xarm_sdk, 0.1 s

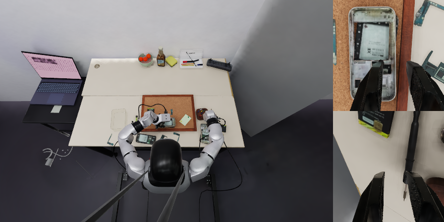R 356 -331 45, 24 -52 -82, -1 84 -54, 25. L 306 27 65, 2 -46 -89, -100 -8 2, 26. Camera -46 -2 1002, 44 1 -90, 1 -100 -1
right.set_servo_cartesian([356.1, -331.2, 44.9, -146.6, 11.0, -171.9])
right.set_gripper_position(263)
left.set_servo_cartesian([305.8, 27.3, 64.8, 178.7, -27.5, -84.6])
left.set_gripper_position(273)

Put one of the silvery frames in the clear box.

right.set_servo_cartesian([357.9, -329.3, 53.6, -147.5, 11.6, -172.2])
right.set_gripper_position(277)
left.set_servo_cartesian([305.8, 27.4, 64.7, 178.8, -27.6, -84.7])
left.set_gripper_position(276)
